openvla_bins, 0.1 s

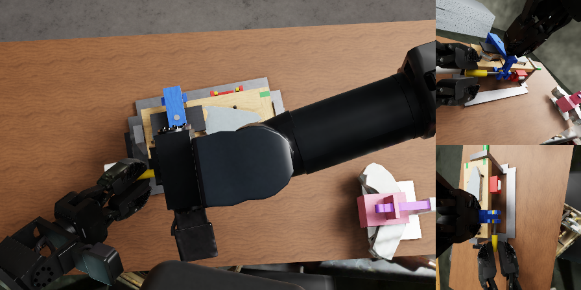R -57 13 873, -5 -5 100, -98 18 -4, 0. L -132 54 929, 61 -48 63, 14 85 52, 15. Camera 1266, 0 -20 -98

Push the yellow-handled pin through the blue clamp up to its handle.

128 130 130 128 128 128 0 128 128 128 128 128 128 32
